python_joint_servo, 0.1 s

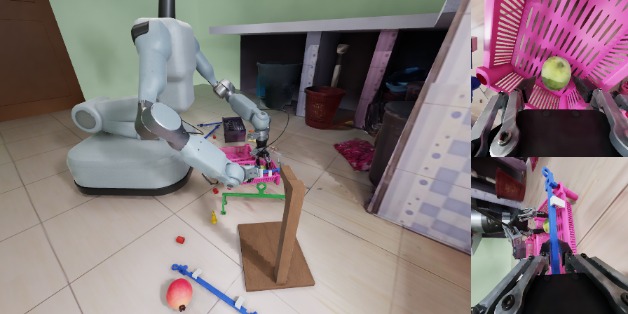R joints -48 44 -28 66 90 -21 -34, 406 -146 98, 37 79 -49, 10 -55 -83, 16. L joints 25 -80 38 -59 51 -2 62, 469 -18 41, 10 -13 -99, -64 75 -17, 73. Camera 328 -1060 712, -2 87 -49, 100 3 0
right.servo_j([-0.842, 0.761, -0.491, 1.151, 1.577, -0.361, -0.601])
right.gripper.move(0.016)
left.servo_j([0.435, -1.395, 0.665, -1.022, 0.890, -0.043, 1.077])
left.gripper.move(0.073)

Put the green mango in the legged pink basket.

right.gripper.move(0.000)
left.servo_j([0.431, -1.398, 0.666, -1.015, 0.889, -0.047, 1.080])
left.gripper.move(0.074)
